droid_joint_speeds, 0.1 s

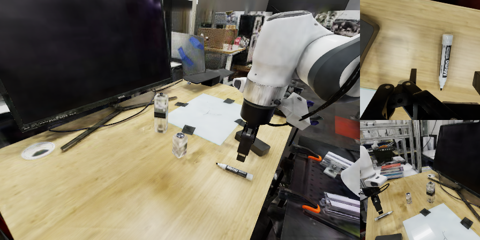R joints 15 -6 12 -161 1 155 19, 338 165 81, 0 -1 -100, -10 100 -1, 78. Camera 281 606 416, 46 -72 -52, -82 -57 5

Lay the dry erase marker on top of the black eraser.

[0.00, -0.01, 0.00, -0.01, 0.00, 0.00, 0.00, 0.12]
